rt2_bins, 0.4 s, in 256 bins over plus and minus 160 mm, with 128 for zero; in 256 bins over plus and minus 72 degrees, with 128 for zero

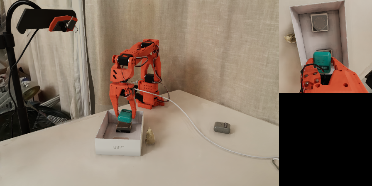R 110 -187 59, 7 -14 -99, -67 -74 5, 40. Camera 664 -474 364, -79 49 -36, 53 85 0

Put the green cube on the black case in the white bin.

0 126 128 118 127 128 127 189
